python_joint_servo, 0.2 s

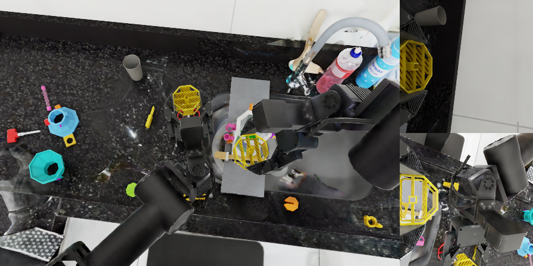R joints -59 -50 63 -131 -18 56 66, 334 -39 250, -12 48 -87, 97 25 0, 71. L joints 0 16 -39 -105 21 8 56, 496 125 154, 93 24 -27, 25 -97 0, 71. Camera 160 48 884, 31 4 -95, 12 -99 0
right.servo_j([-1.033, -0.875, 1.091, -2.293, -0.309, 0.980, 1.158])
right.gripper.move(0.071)
left.servo_j([0.001, 0.285, -0.672, -1.829, 0.373, 0.141, 0.979])
left.gripper.move(0.071)

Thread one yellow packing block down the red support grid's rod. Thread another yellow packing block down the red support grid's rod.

right.gripper.move(0.055)
left.servo_j([-0.001, 0.283, -0.676, -1.806, 0.370, 0.122, 0.974])
left.gripper.move(0.055)
